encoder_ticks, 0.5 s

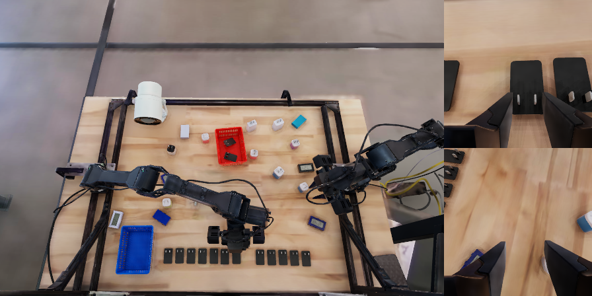R joints 25 39 40 -60 4 10, -64 -292 155, -14 50 -85, 97 24 -1, 31. L joints -14 149 124 -52 35 73, -230 -40 21, -60 -5 -80, 1 100 -7, 23. Camera -302 15 1041, 41 -1 -91, 0 -100 1
2332,2495,2501,1366,2096,2161,31,1886,3746,3464,1456,2442,2879,23

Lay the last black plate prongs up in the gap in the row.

2323,2889,2644,1483,2084,2595,30,1905,3525,3216,1533,2383,2748,30
